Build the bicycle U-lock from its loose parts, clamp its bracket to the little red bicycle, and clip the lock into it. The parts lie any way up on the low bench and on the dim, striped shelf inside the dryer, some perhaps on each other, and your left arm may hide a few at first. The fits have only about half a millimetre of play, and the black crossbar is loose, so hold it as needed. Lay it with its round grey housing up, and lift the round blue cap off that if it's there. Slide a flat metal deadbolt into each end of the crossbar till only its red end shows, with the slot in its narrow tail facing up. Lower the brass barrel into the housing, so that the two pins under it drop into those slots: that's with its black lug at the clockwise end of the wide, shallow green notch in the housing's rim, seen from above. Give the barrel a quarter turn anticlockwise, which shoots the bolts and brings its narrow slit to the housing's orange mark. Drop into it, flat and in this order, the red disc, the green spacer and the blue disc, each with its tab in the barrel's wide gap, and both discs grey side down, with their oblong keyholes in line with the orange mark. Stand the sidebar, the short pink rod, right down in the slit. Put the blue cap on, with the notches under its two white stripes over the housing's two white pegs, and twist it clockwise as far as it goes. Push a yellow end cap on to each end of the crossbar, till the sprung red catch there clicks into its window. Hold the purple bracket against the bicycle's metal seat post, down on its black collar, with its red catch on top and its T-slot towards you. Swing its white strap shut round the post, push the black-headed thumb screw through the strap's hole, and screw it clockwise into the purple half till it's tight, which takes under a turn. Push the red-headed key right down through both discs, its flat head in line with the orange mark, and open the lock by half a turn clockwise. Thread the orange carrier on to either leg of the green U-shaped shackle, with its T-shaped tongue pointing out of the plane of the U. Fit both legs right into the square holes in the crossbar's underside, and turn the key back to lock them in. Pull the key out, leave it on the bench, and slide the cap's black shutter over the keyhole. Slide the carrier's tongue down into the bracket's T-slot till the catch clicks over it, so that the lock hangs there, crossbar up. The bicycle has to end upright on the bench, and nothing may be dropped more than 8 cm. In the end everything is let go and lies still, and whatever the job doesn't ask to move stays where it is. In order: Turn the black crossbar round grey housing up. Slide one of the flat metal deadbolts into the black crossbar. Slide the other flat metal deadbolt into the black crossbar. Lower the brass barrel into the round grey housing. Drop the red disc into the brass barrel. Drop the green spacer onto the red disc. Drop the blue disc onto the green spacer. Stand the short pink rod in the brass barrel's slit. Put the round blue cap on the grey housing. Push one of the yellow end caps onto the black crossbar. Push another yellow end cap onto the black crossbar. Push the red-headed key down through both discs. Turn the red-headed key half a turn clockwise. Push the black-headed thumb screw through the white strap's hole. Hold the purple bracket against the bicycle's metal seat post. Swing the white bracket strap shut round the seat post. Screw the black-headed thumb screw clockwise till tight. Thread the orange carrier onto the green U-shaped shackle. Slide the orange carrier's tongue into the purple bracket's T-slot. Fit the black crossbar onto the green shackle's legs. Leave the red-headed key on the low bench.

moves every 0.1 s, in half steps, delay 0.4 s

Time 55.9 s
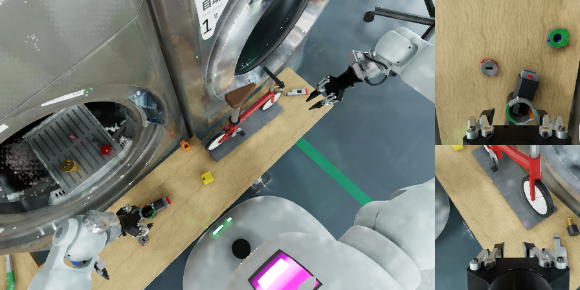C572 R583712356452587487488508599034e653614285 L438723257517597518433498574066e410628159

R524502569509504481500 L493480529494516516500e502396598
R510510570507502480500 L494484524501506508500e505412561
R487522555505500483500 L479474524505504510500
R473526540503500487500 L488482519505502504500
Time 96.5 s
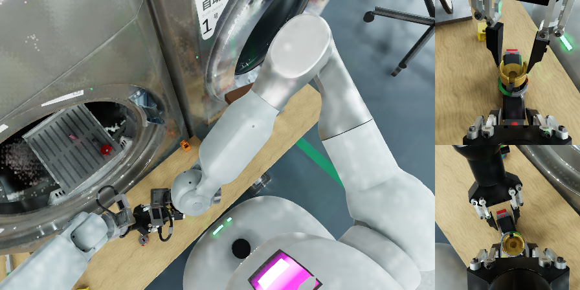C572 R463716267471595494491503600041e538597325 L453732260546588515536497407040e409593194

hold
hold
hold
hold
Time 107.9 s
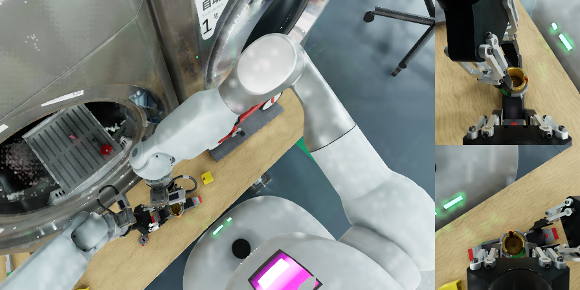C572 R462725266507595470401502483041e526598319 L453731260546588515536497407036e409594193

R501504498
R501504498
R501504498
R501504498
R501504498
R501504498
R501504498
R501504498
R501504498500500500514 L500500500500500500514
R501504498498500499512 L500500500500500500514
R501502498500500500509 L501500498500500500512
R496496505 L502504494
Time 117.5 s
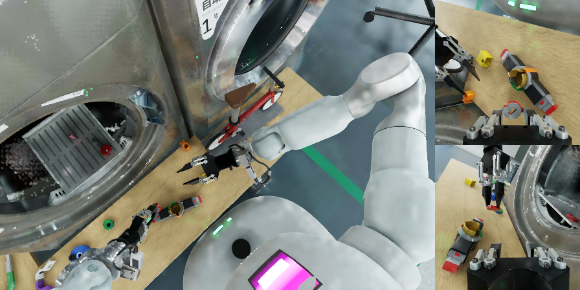C572 R466714290410532470457455578046e604631328 L449712264526577557468563429036e414574183

L522524533524516484490
L523526528522516484490
L520528523518514486490
L520524517515512489490e494564522
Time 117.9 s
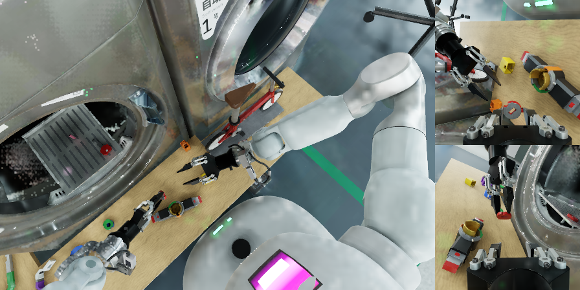C572 R466714290410532470457455578046e604631328 L453710272541562567468579447036e410584183

L512520508507506495490e496540510
L509516505504504495490
L509506511508506494490
L508508515510506495490
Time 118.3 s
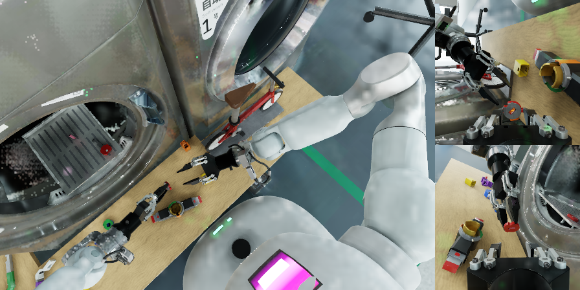C572 R466714290410532470457455578046e604631328 L457712280555543572472590468036e407599189

L509510511507504495490
L511508512507506495490
L511506512507506495490
L508508509505504497490
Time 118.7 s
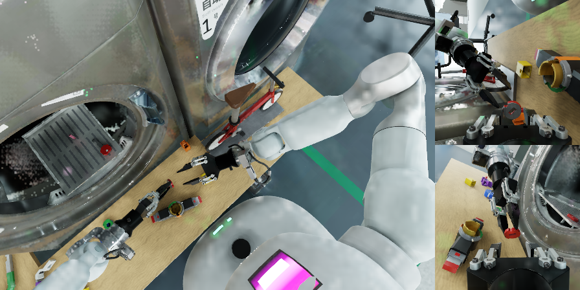C572 R466714290410532470457455578046e604631328 L458714282560536572474593474036e407606192

L506506502
L503504500
hold
hold
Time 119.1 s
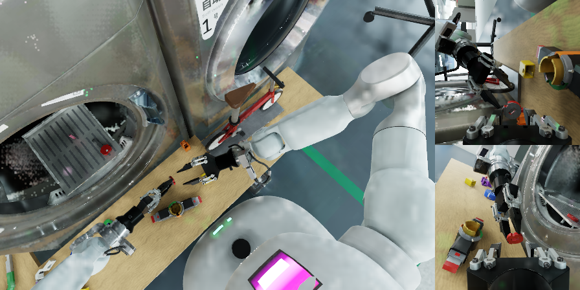C572 R466714290410532470457455578046e604631328 L460715284563531571476595480036e407610195

hold
R490504499498502499500
R481508497
R478508494499504502500
R486504498
R490502496
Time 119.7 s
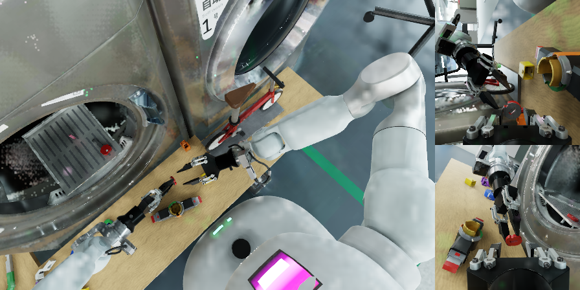C572 R466714290410532470457455578046e603631328 L460715284564530571477595481036e407612196

R487502499
R484502497
R484504497
R484502497
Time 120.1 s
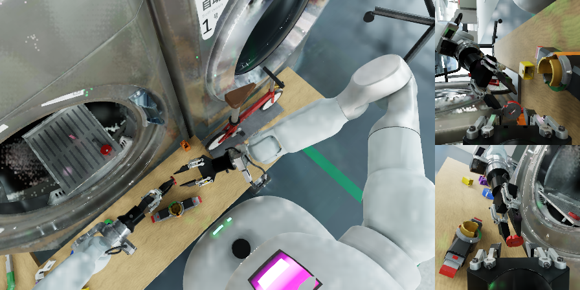C572 R463716289410532471459455579046e600633328 L460715284564530571477595481036e407612196

R490502499500500500472
R496498502500500500472
R497498503498500499480
R500500500498500499485
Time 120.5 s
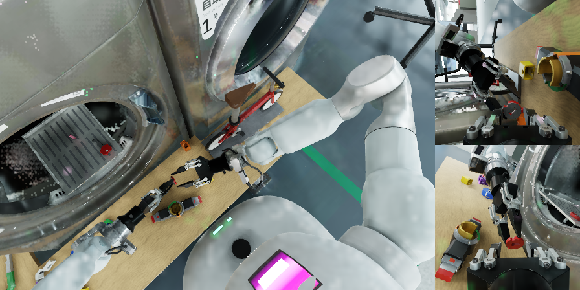C572 R460717289410532471459455579046e598634329 L460715284564530571477595481036e407612196

R500500500500500500485
R500498500500500500485
hold
hold
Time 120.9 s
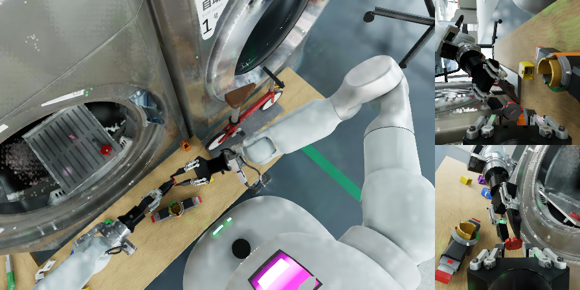C572 R460717289410532471459455579033e597635329 L460716284564530571477595481036e407612196

hold
hold
L499500502500500500514
L499500502500500500512
L499500502500500500509
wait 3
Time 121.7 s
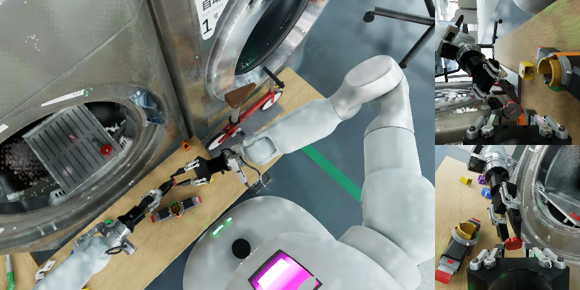C572 R460717289410532471459455579033e597635329 L460715284564530571477595481041e407612196

hold
L480494480497500503500
L461490463492500506500
R500500494513492501490 L442490460484496515500
R501500490527482503490 L436488467477496523500
R502498486531480504490 L436480476476498524500
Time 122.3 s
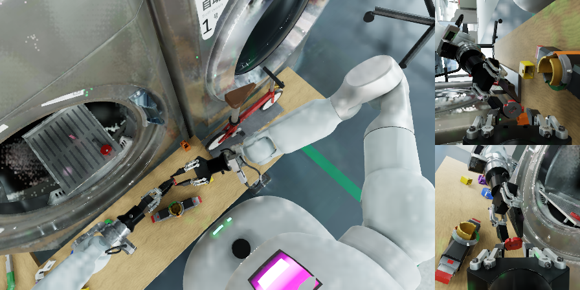C572 R460717289410532471459455579033e597634329 L460715284564530571477595481046e407611195

R502502483530480502490 L435478480476498527500
R500500482530478502490 L438478480476498527500e514420469
R499500483530478502490 L441478480476498527500e517426475
R500500482530480502490e496496502 L438478480478498526500
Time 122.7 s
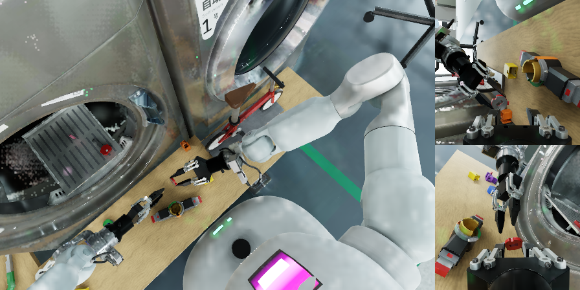C572 R459716288411534469455447572033e597633330 L452716276560544566469590468046e407602190

R502502480530480502490e497496500 L442482475475498526500
R499496483530480502490 L442484478473500527500
R498496487530478502490 L446484477475500526500
R500498482530478502490 L445488475475500526500
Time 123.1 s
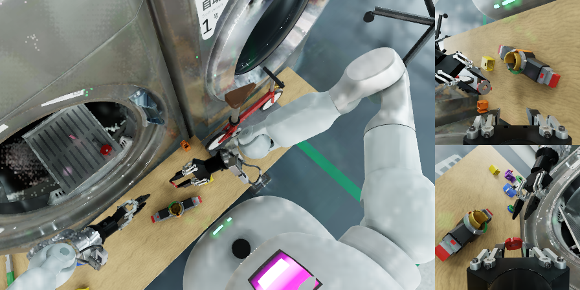C572 R460716285416541464446431547033e595630331 L439715269547570554452572449046e410585186

R502502483530480502490 L447490472472500526500
R502500480530478502490 L444490472472502526500
R502500480530478502490 L444490472472502526500
R500500482530478502490e490496502 L442494473471500527500
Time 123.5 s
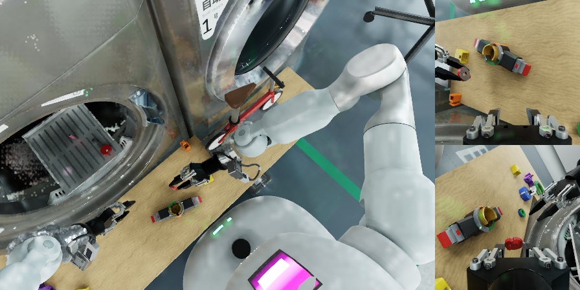C572 R459715283421547462442422525033e594628331 L428713264534584541444554437046e414574188

R502500480530478502490e490498502 L444494472471500527500
R496494483531480504490 L444502470472502526500e526488549
R497494482531480504490 L444510470472502526500e517502544
R501498477530478502490 L469538484482500514500
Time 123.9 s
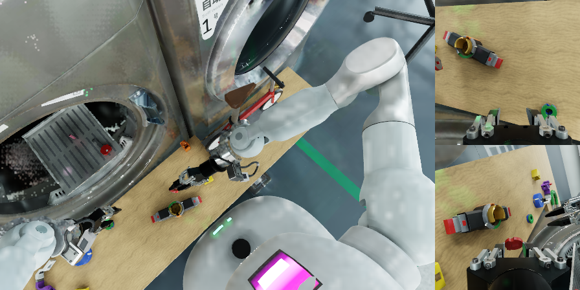C572 R460715280426556462442419493033e590624333 L416712257516597520437526427046e422564198

R503502479530478502490 L490562494492500506500
R502500480530478502490 L499548489
R502500480530478502490 L506522490e486520495
R499498480530478502490e476494503 L500504497e488510487
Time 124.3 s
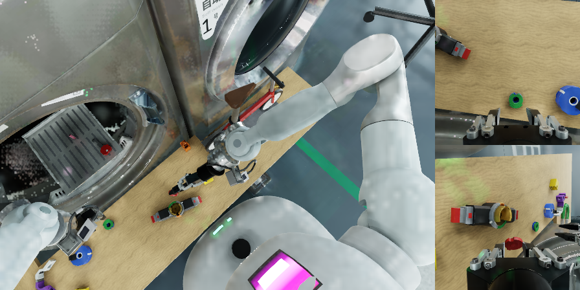C572 R459715278430563466446423466033e587622333 L405713252498600502435500424046e427562207

R503500479530478502490e476496503
R500496479529478504490 L498504496
R499498480530478502490 L500502497
R502500480530478502490
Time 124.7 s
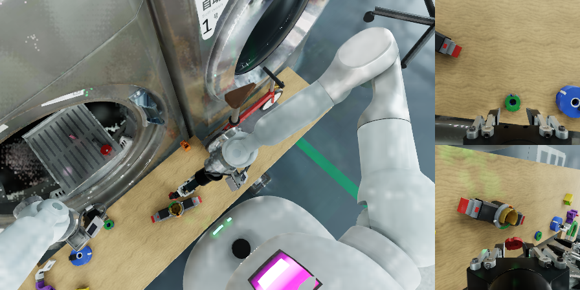C572 R460714275434569471455433441033e582618334 L404720251496600499435497424046e425566211

R501500477530478502490
R502500480530478502490
R500498479530478502490
R503500479531478501490e460494497
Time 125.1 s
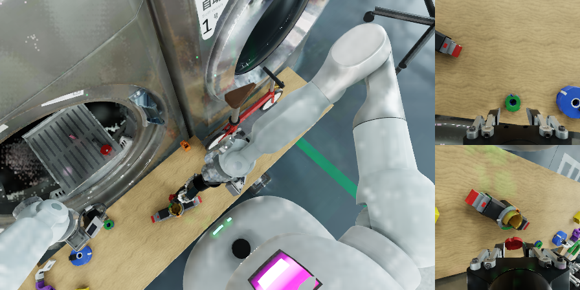C572 R460714272437574478467448422033e577615335 L404720251497600499435497424046e424567210

R504502477531476501490e460496497
R501498477529478504490
R502498480530478502490
R503504479531478501490
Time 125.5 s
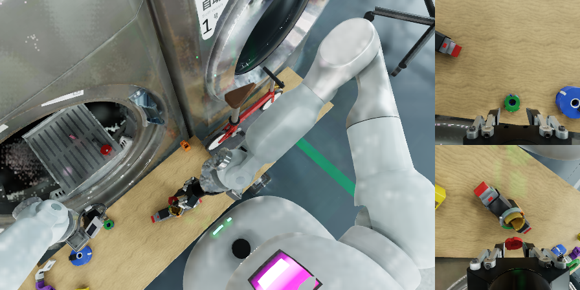C572 R460714270438577486480468408033e569611335 L404720251497600499435497424046e424567210

R500508479531476504490
R503518481517484502490
R505522488504494498490
R500520497
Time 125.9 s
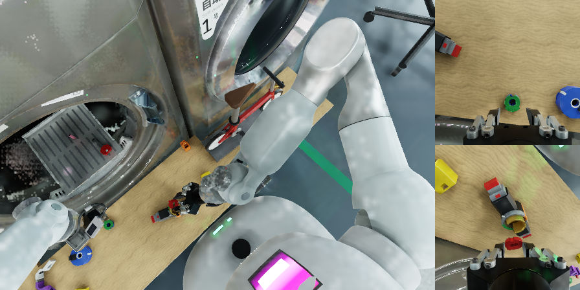C572 R460713267438578494493487401033e561610334 L404720251497600499435497424046e424567210

R497516500
R498518499503500500490
R498518499
R500516497e500520500
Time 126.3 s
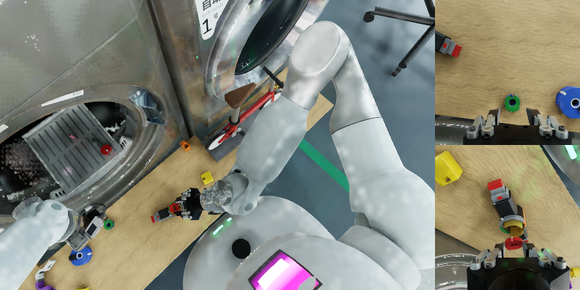C572 R460716264438578498504500400033e553609332 L404720251497600499435497424046e424567210

R499510502e504516501
R497504503
R496500502
hold
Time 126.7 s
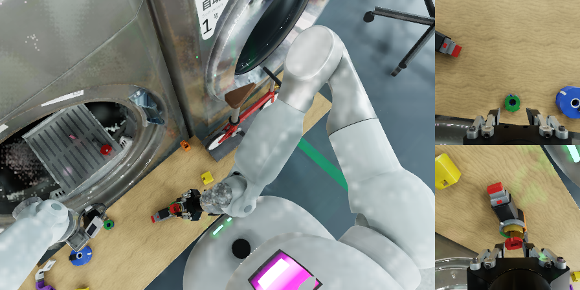C572 R460719264438579499504501400033e552611332 L404720251497600499435497424046e424567210

hold
hold
hold
hold
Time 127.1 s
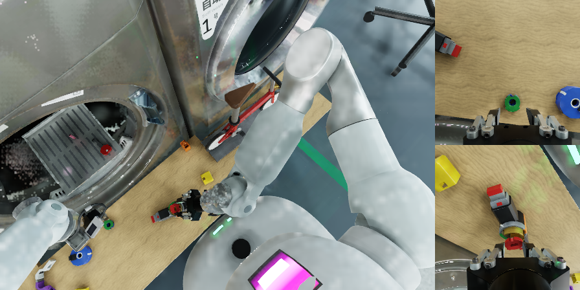C572 R460720264438579499504501400033e552613332 L404720251497600499435497424046e424567210

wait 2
R499502502497498503490 L500514500
R499506502495498503490 L501528498498502499500
R503510508 L501536498
R500506503 L503534500
R500504500 L503524500
L503520500
L500518503
L500518503
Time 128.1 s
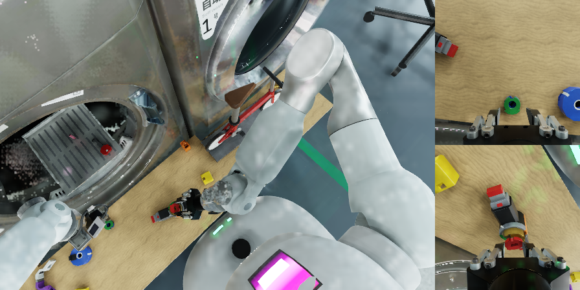C572 R460721264437578497504500400033e554614332 L404724251497600498434497425046e423570211

L500516503
L502516504
L502518504
L502512501e493512499
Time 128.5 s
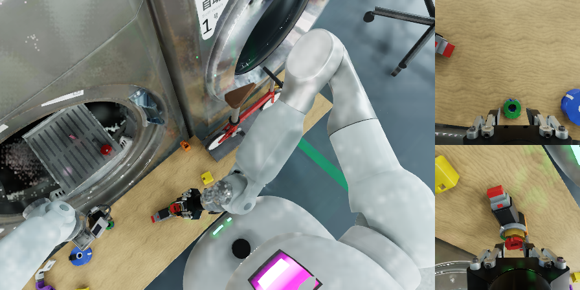C572 R460721264437578497504500400033e554614332 L404728251497600498434497425046e422573213

L502506501500502500471e495506496
L499502502501500498471
L500502500501500498480
L500500500500500500487
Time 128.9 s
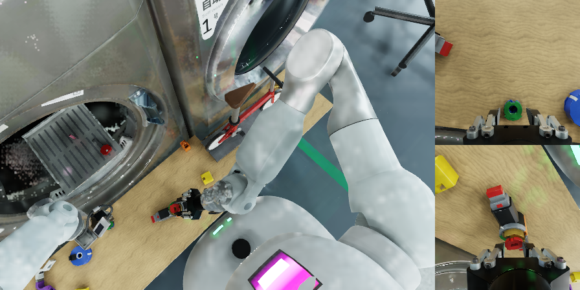C572 R460721264437578497504499400033e554614332 L404731251497600498434497425046e421575214

L500500500500500500487
L500502500500500500487
hold
hold
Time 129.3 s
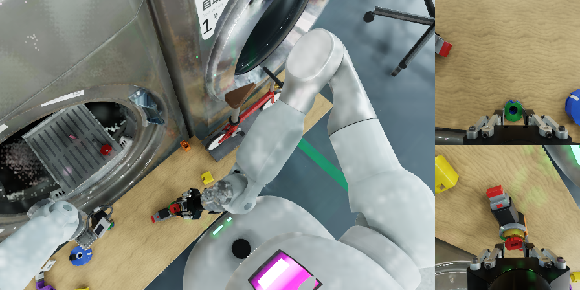C572 R460721264437578497504499400033e554614332 L404731251498600498434497425032e421576213

hold
hold
R500500500500500500514
R500500500500500500509
R500500500500500500506
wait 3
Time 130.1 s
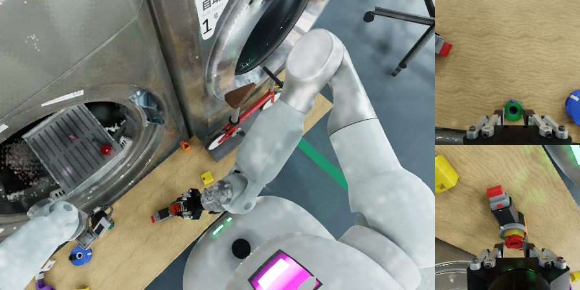C572 R460721264437578497504499400034e554614332 L404731251498600498434497425032e421576213

R517482502498500499500 L500474500
R536464505 L500450500
R550470512489506491500 L508434507502502501490
R559486517482510481500 L516432512502504501490
R553490528480512480500 L541450514500510500490
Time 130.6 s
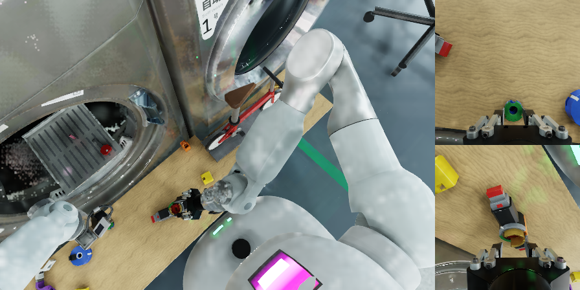C572 R461721265437578497504499400041e555613333 L405731251498600498434497425032e421575213

R550494528479512479500e577488504 L555468522502514501490
R551496529480514477500e575494499 L567482521502516501490
R546494535479516479500 L566486518499516502490
R523494523468544482500 L566488518499518502490e506492502
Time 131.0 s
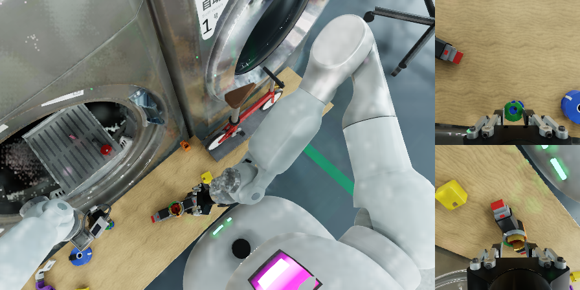C572 R469717267443582493501492400041e565608334 L407722251498600498433497426032e423569210

R502498515459576483500 L568488520500518500490e500498497
R497498503456584483500 L571490517501514498490
R495496506458584481500e541558496 L566490516500514500490
R496496505458582481500e543562493 L568490517500516500490
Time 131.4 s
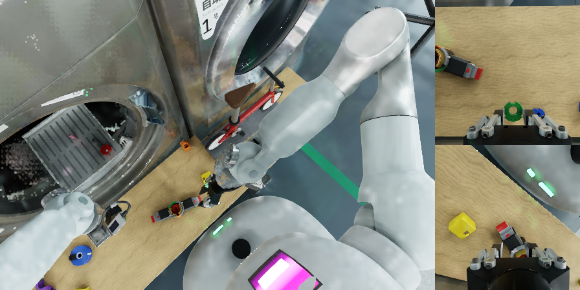C572 R481717272457589482483473405041e580606334 L421718255497600498425497434032e428564213

R489490506457584486500 L566490518499516502490e497506503
R491490508458584484500 L566490516499516502490e490514499
R496494505456584483500 L572494515500514497490
R496492502462576485500e534552485 L563496510498514499490
